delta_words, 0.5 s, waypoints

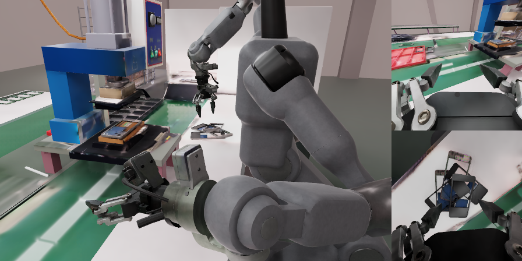R 58 415 1255, 13 98 -14, -73 0 -68, 88. L -169 308 448, -79 27 55, 57 2 82, 88. Camera 511, 0 37 93, 100 -1 0

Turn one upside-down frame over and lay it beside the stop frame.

R right 4 up 3 near 13 tipaway 1 ccw 21 tipleft 3
